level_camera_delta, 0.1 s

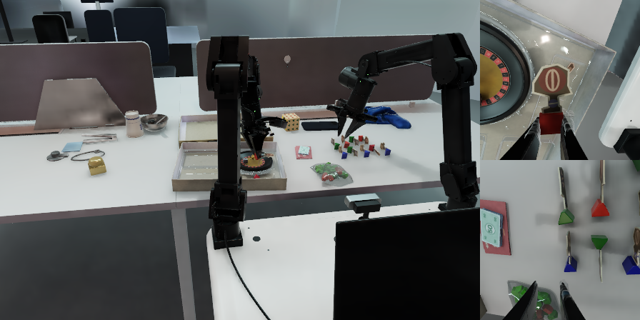R 346 474 1040, -25 97 0, 97 25 -2, 23. L 50 466 890, 15 96 -24, 38 -28 -88, 21. Camera 559, 0 48 88, 100 0 0

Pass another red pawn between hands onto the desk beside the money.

R487488490500509516501 L530495513493485497487
